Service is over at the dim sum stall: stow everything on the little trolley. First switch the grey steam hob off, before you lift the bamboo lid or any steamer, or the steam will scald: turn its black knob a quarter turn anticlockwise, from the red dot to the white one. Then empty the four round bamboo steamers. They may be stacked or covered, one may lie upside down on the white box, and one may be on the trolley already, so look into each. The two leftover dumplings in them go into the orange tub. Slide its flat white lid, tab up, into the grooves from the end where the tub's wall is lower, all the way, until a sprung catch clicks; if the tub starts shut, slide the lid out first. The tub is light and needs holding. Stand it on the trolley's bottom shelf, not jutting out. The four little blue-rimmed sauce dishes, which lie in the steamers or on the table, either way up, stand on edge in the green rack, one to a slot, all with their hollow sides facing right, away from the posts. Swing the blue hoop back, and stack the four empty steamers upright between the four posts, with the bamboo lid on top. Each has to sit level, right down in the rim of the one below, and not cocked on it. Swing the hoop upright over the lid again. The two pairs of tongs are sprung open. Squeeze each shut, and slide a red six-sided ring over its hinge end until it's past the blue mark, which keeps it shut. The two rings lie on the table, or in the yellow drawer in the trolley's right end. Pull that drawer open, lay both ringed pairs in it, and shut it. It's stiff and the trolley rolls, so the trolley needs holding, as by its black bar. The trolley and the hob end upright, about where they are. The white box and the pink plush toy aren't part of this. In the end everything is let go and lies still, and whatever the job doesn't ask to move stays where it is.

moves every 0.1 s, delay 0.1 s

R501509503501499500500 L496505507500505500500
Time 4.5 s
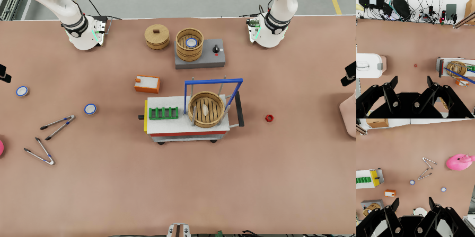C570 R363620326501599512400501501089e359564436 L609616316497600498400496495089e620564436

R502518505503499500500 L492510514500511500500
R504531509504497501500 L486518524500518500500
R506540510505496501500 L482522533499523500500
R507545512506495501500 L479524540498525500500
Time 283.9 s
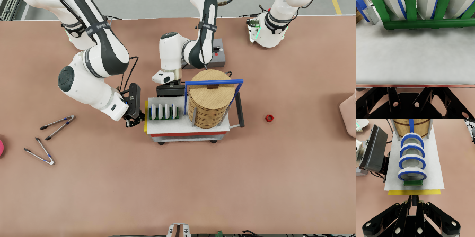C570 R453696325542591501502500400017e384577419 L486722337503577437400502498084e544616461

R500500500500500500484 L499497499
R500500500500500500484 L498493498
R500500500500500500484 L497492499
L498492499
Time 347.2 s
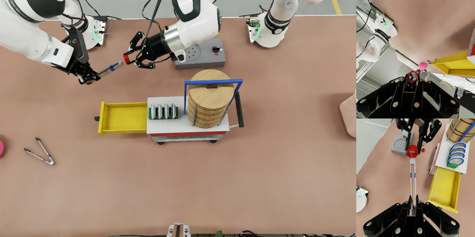C570 R412666358533593514537500407016e359561458 L443655369410542492530550419032e582575433

R513501507
R510502505499503500490
R509502505498503501490
R509499504497503504490
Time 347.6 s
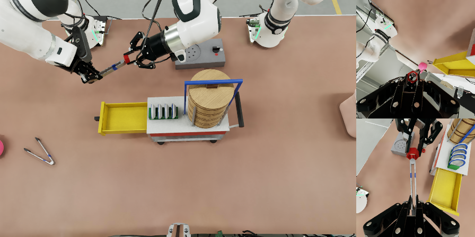C570 R414666359533593514537501407016e359561458 L443655369410542492530550419032e582575433

R508496505496503506490
R507493505496502508490 L498499501
R506490505495502509490 L497498501
R506487505495501510490 L497497501
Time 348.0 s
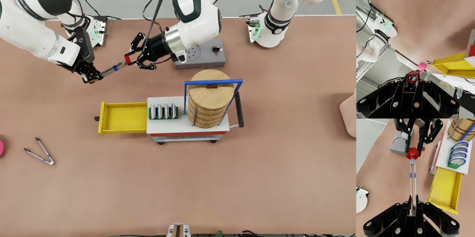C570 R414666359529595512536501407016e360561458 L443656369410543492531550419032e582575433

R506486505494502510490 L497497501
R506485505495502510490 L497497501
R506485506495502509490 L497497501
R506485506495501509490 L497497501
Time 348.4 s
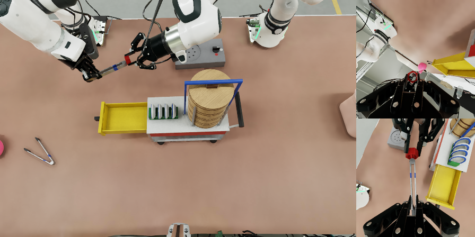C570 R414664358520598508536501407016e360561460 L443656369410543492531550419032e582575433

R506485506495501509490 L497497501
R506485506495501509490 L497498501
R507486506495502509490 L497498500
R512487507496502507490 L498499499
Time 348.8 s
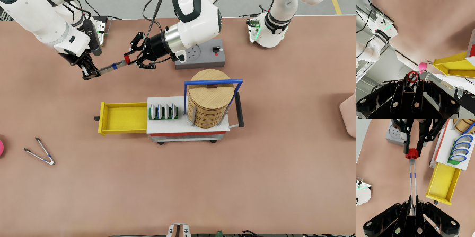C570 R413660358511599505536500407016e360561462 L443655369410542493530551419032e582575433

R517488509497502505490 L498499499
R526490512498502503490 L498499499
R534492515 L498499499
R544493518 L498499499
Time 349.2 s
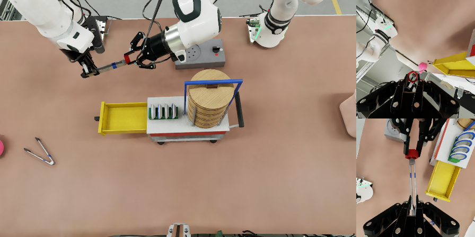C570 R413658359505600503535501406016e361561463 L443655370410542493530551419032e582575433

R552495521 L498498499
R550496520 L497496498
R549497519499501497490 L496496498
R544497515500501496490 L496496498
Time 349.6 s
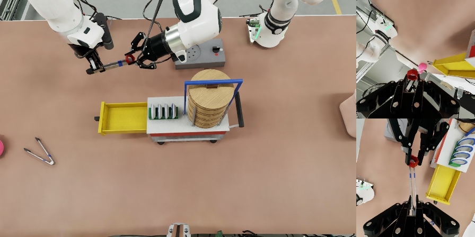C570 R419657362502600502536501407016e362561464 L443656370410543493531551419032e582575433

R544497514500501496490 L496496498
R547497515500501496490 L496496498
R547497515500501496490 L496496498
R549497515500501496490 L495495497
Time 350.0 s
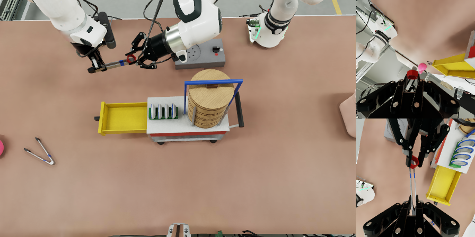C570 R420657362502600502535501406017e362561464 L444656370410543493531551419032e583575433

R550497516500501495490 L494495497
R548497513500501496490 L494497497
R532499507499501497490 L500507497
R520501501500502497490 L504513497
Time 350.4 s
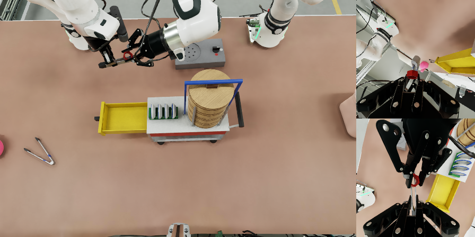C570 R431656367503600502536501407016e363561463 L441651370409540493528551419032e583575433

R514502498500502497490 L505514497
R513500497499503497490 L505512497
R512498497499503497490 L504509497
R512497497499502497490 L504505498
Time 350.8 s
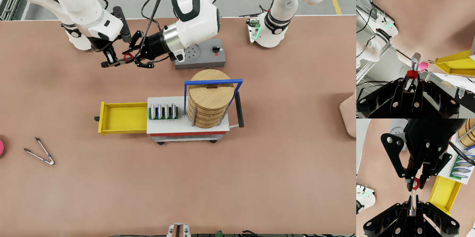C570 R432658368503600503536502407016e363561463 L442654370409541493529551419032e582575433

R512496497499502497490 L503502500
R512496497499502497490 L502500500
R511496498499502498490 L501499501
R510497498 L501499502
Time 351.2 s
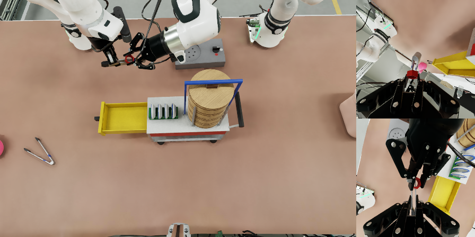C570 R433657367504600502535501406016e363561462 L442655369410542492531550419032e582575432

R508498499 L500499504
R506499499 L500499504
R504499499 L500499504
R502499499 L500499504
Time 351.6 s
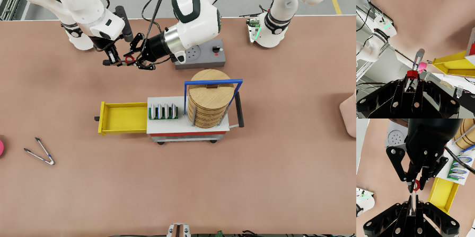C570 R435657367505600502535500406016e364561462 L443655368410542492531550419032e582575432

L500499504
L500499504
L500499504
L500499504
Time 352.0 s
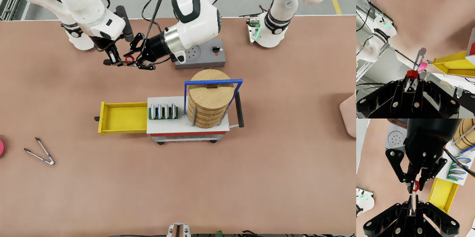C570 R435657367506600502535500406016e364561462 L443655368410542492531550419032e582575432

L500499504
L500499503
L501499501
hold
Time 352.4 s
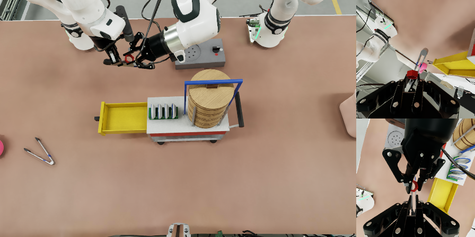C570 R436657367506600502535500406016e364561462 L442655369410542492530551419032e582575432

hold
R498501501 L502499499
R498502501 L502500498
R498502501 L502500498
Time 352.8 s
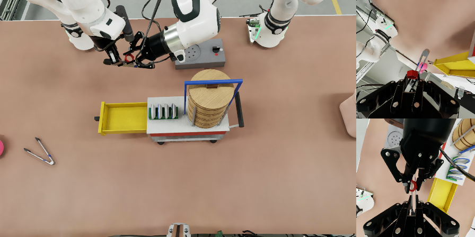C570 R436656367506600502535499406016e364561462 L442655370410542493530551419032e582575433

R497502502 L501499497
R497503502 L501498497
R497503502 L501498497
R492505500 L501498497
R488507499 L501498497
R477508495 L501498497
R466508491 L500498497
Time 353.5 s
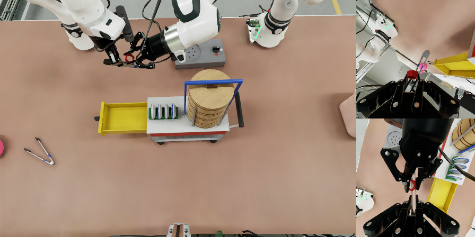C570 R435656366506600502534499406016e364561461 L442655370410542493530551419032e582575433

R456507487 L500498498
R449505485 L500499498
R446503486 L500498499495503502490
R445502488499497500490 L500497500490506503490
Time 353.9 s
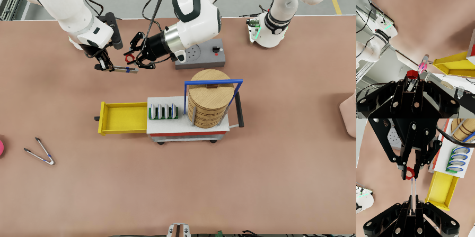C570 R426658361507600503532501405016e363561460 L443655369410542493530550419032e582575433

R451501491501495495490 L500495501485509506490
R456501494504494489490 L501494501483510508490
R469501500505493486490 L502494502481511508490
R479502504506494486490 L503493502480511508490
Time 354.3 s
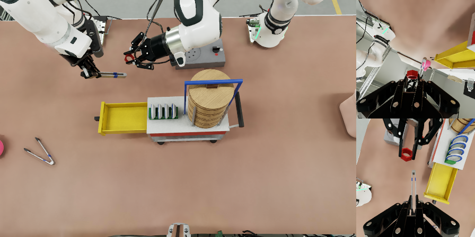C570 R414659356513599506534501406016e361561459 L442654369407537496519537409032e583575432

R489502507505494488490 L503492503480511508490
R496503508505494489490 L503492504479510508490
R498504507505494490490 L503492506479509508490
R497506506505494490490 L503493507479509508490
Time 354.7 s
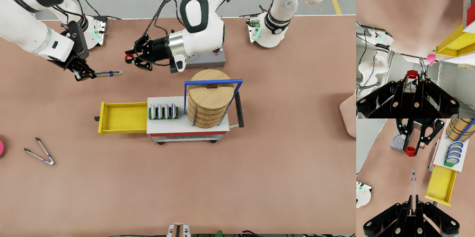C570 R411659356526596512537501407016e359561458 L443653370405530501504515401032e584575431

R497506504505495490490 L503493508478508507490
R497505503505495490490 L503494507478508507490
R497504502505495490490 L503494507477507506490
R498503502505494490490 L503494507477507506490
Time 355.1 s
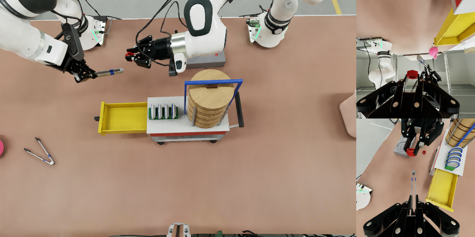C570 R411660356535592517540502408016e359561456 L444652372403526505493491401032e585574431

R498502501505494490490 L503493507477507507490
R499502500505494490490 L503493508478507507490
R499501499505495490490 L503494508478507508490
R499501498505495489490 L503494508478507508490
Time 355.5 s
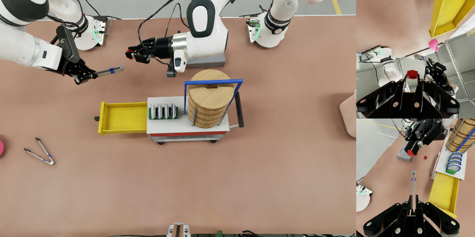C570 R412661357542588523543503410016e359561453 L444651375403522508484466407032e585574431

R498501498505495489490 L503495508478507508490
R497501498505495489490 L504495507478507509490
R497502498505495489490 L504496507477506509490
R498501498505495489490 L505497507477506509490
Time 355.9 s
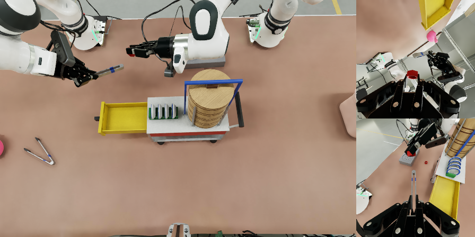C570 R412661357550582528545503411016e359562448 L445650378402518513479443421032e586574431

R498501498505495489490 L505499507477504509490
R498501498504495489490 L505499507477503510490
R498501499504495489490 L505500506477502510490
R498501499504495489490 L505501505477502510490
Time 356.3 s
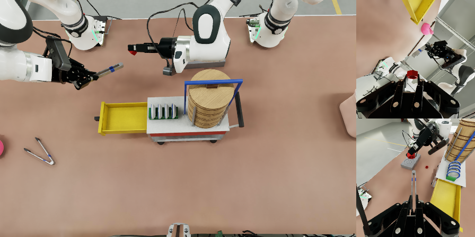C570 R413662356557575534548503412016e360563443 L446651380402513517479423440032e586574430

R499501500505495489490 L505502504477502510490
R500501500505495488490 L505502504477501511490
R503501501504495488490 L505503503477501511490
R505501503504496488490 L505504503477500511490
